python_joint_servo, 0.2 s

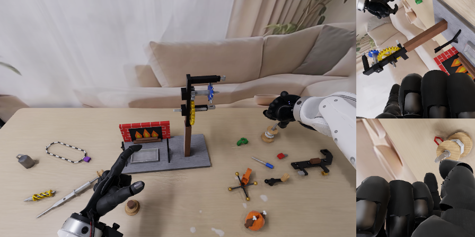R joints -51 -56 65 -55 -98 -35 6, 636 -376 115, 6 -11 -99, -97 -25 -4, 16, tips -6 -138 198, 11 -159 198, -4 -123 119, -5 -129 104, 21 -117 97. L joints 116 -67 -73 -109 19 -8 11, 380 73 193, 26 -95 17, 95 23 -20, 94, tips -69 97 197, -43 217 202, -4 127 108, 4 136 94, 15 128 80. Camera 161 -10 622, 70 1 -72, 0 -100 -1
right.servo_j([-0.893, -0.970, 1.135, -0.962, -1.716, -0.611, 0.100])
right.gripper.move(0.016)
right.move_thumb(-0.006, -0.138, 0.198)
right.move_index(0.011, -0.159, 0.198)
right.move_middle(-0.004, -0.123, 0.119)
right.move_ring(-0.005, -0.129, 0.104)
right.move_little(0.021, -0.117, 0.097)
left.servo_j([2.027, -1.168, -1.276, -1.911, 0.336, -0.147, 0.199])
left.gripper.move(0.094)
left.move_thumb(-0.069, 0.097, 0.197)
left.move_index(-0.043, 0.217, 0.202)
left.move_middle(-0.004, 0.127, 0.108)
left.move_ring(0.004, 0.136, 0.094)
left.move_little(0.015, 0.128, 0.080)

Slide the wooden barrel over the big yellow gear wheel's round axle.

right.servo_j([-0.881, -0.971, 1.117, -0.924, -1.736, -0.611, 0.050])
right.gripper.move(0.018)
right.move_thumb(-0.005, -0.138, 0.198)
